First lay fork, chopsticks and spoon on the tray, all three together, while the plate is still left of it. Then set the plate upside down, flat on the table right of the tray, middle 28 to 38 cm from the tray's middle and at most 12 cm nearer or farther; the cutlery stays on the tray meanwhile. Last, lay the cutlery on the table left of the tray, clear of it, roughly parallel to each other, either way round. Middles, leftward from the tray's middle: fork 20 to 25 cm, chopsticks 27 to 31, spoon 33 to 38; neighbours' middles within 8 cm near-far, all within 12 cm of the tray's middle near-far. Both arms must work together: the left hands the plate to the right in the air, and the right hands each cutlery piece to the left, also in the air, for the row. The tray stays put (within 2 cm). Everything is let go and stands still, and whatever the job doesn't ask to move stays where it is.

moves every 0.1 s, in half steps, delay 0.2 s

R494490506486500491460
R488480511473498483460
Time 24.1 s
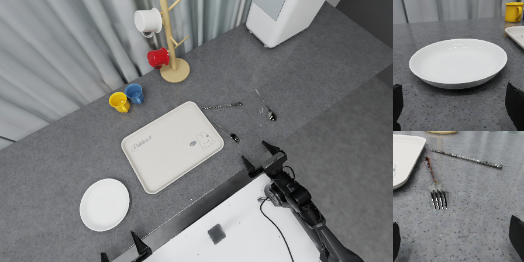C569 R556681301449531580583492555100 L434673219445518582584511554100

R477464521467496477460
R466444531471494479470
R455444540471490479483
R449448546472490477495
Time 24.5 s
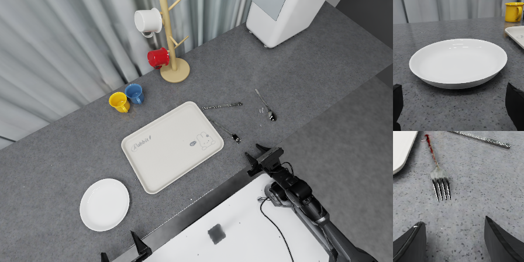C569 R554682302454553571582494557041 L434673219445518582584511554100

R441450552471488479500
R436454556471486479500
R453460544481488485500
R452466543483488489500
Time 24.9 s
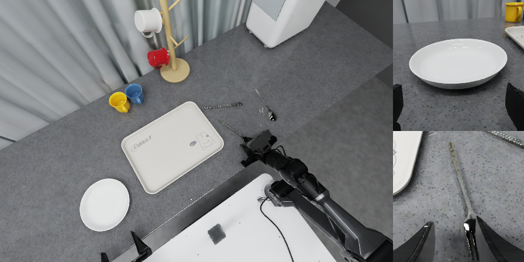C569 R546677309459572555577495564036 L434673219445518582584511554100

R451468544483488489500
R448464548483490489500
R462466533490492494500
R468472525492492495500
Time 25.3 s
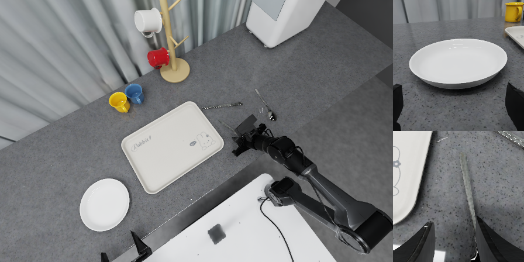C569 R539676316463582543573497569036 L434673219445518582584511554100

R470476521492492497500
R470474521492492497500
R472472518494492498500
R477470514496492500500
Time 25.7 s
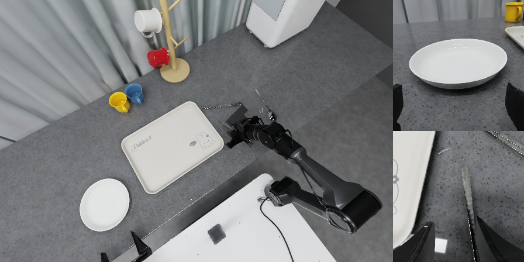C569 R534676321465587536571499571036 L434673219445518582584511554100

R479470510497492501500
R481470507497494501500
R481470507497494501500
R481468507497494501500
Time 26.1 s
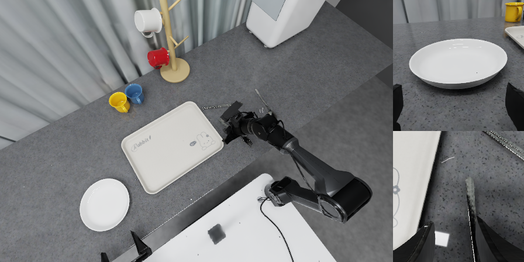C569 R531677323466589531569501573036 L434672219445518582584511554100

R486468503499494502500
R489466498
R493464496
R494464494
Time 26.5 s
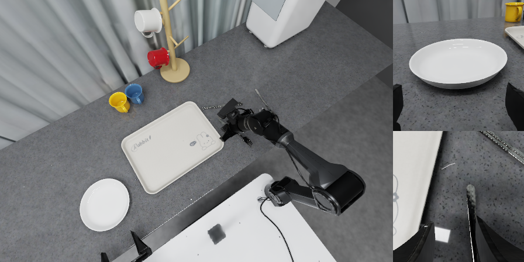C569 R530677325467590528568502573036 L434672219445518582584511554100

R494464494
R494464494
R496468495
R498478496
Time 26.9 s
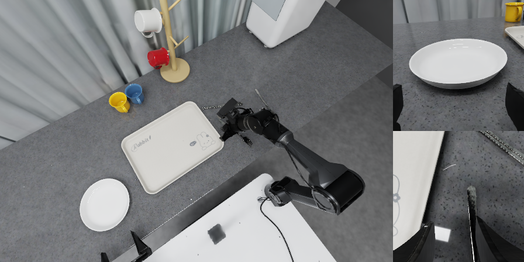C569 R529676325467590528567502574036 L434672219445518582584511554100

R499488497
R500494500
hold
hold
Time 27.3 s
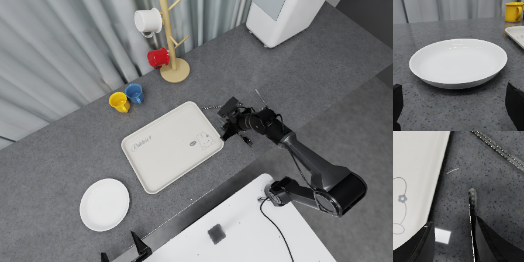C569 R529673324465589529567502574036 L434672219445518582584511554100

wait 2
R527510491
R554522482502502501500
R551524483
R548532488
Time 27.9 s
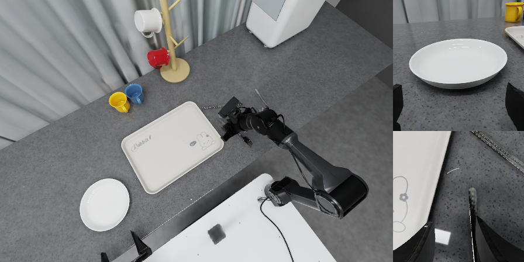C569 R532673323465589529566502575036 L434672219445518582584511554100

R542536493500502500500
R540538492
R532534494
R519532500
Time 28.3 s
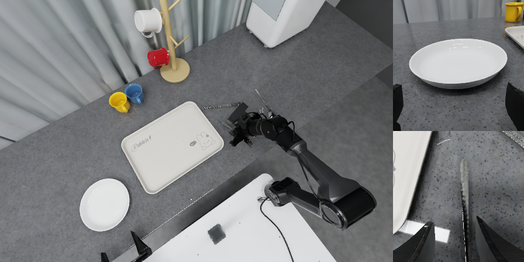C569 R540678320465589529566502575036 L434672219445518582584511554100

R511532502
R505532503
R505532503
R505532503
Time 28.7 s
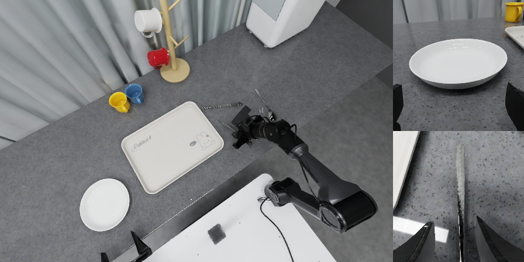C569 R541681319464589529566502575036 L434672219445518582584511554100

R505534503497504498500
R505534503495504497500
R503530502495504497500
R502526501496504500500
